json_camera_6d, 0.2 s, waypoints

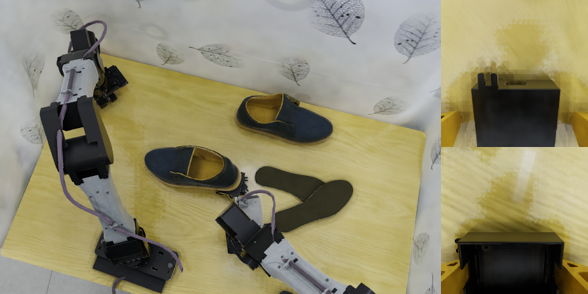R 73 219 1015, -1 9 100, 99 -13 3, 63. L -328 -147 1128, -13 14 98, 79 -58 19, 87. Camera 1051, 0 -29 -96
{"right": {"position": [0.073, 0.219, 1.015], "rotation": [-0.129, -0.988, 0.088, 0.992, -0.127, 0.026], "gripper": 0.063}, "left": {"position": [-0.328, -0.147, 1.128], "rotation": [-0.596, -0.802, 0.038, 0.792, -0.580, 0.191], "gripper": 0.087}}

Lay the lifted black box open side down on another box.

{"right": {"position": [0.068, 0.209, 0.998], "rotation": [-0.106, -0.994, 0.026, 0.992, -0.103, 0.077], "gripper": 0.023}, "left": {"position": [-0.326, -0.159, 1.104], "rotation": [-0.589, -0.808, -0.008, 0.797, -0.582, 0.158], "gripper": 0.088}}
